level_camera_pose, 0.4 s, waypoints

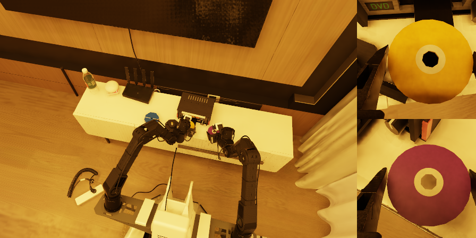R 228 1262 650, -22 57 79, 96 1 26, 80. L 68 1264 688, 29 62 73, 93 -1 -36, 80. Camera 1320, 1 86 51, 100 -1 0
R557816413478557579596501526080 L517816422529562573593499464080

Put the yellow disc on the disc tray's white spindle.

R557816413478557579596501526039 L521818425526562574594499467039
